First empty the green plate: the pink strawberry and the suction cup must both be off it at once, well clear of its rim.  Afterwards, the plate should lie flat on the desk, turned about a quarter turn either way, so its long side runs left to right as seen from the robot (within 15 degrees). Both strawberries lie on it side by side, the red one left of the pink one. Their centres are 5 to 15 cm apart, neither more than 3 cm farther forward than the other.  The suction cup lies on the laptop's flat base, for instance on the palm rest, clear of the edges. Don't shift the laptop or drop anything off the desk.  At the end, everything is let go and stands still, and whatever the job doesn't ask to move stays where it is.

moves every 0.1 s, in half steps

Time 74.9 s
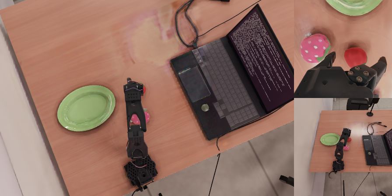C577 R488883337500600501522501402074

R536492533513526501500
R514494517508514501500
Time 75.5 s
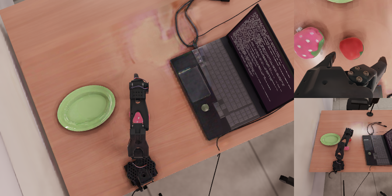C577 R491883340500600504514504401074

R498496504
R498496504
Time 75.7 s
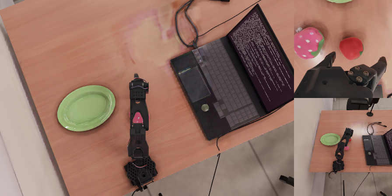C577 R491883340500600504513504401074

R498496504
hold
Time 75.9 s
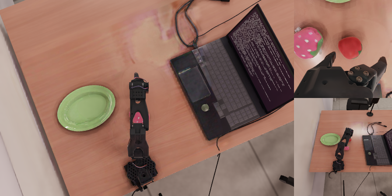C577 R491882340500600505513505401074

hold
hold
R501526498494500499500
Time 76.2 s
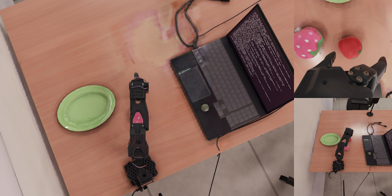C577 R491883340500600504513504401074

R501552498489500500500
R500556500494500499500
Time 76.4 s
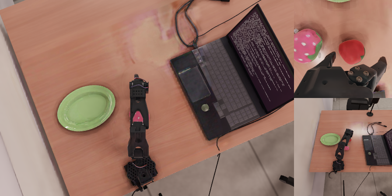C577 R491888340500600501513501401074

R498548504
R499526502497498501460
